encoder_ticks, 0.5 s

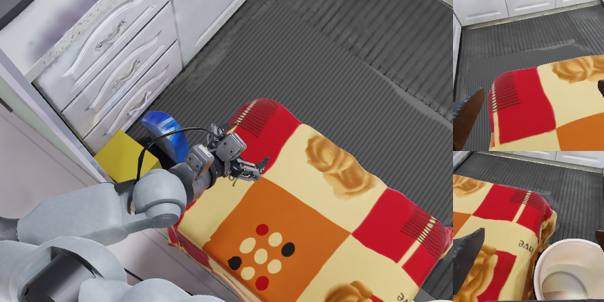R joints -114 77 73 134 20 -29 -41, 307 -326 230, 79 23 -56, 28 -96 0, 100. L joints 86 -44 -21 -136 -52 35 -33, 424 217 225, 80 -11 -58, -15 -99 -2, 100. Camera 99 31 1272, 25 20 -95, 63 -78 0
752,2926,2877,3567,2271,1720,1579,100,3029,1550,1809,501,1454,2443,1673,100

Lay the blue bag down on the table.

752,2926,2877,3567,2271,1720,1579,100,3010,1542,1800,553,1540,2405,1740,100
